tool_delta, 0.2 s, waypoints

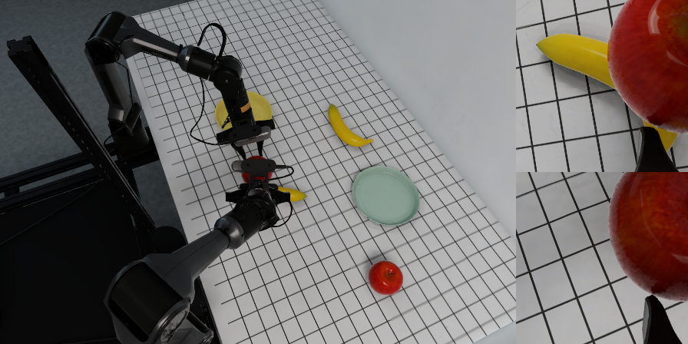R -5 778 401, -6 78 62, 100 6 2, 35. L -16 773 501, 21 91 -36, -97 15 -21, 34. Camera 918, 0 86 50, 100 0 0

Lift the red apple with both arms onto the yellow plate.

R540500527502504494499 L462500487504499493499
